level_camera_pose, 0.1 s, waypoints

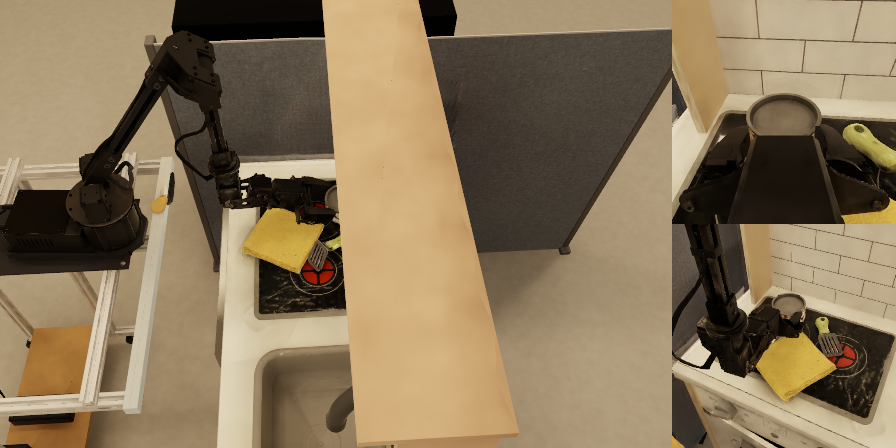R -18 836 669, 95 27 14, 15 0 -99, 53. Camera 871, 0 80 60, 100 0 0
R495709417595527514515500401053

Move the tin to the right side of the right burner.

R495706417595527514515500401050
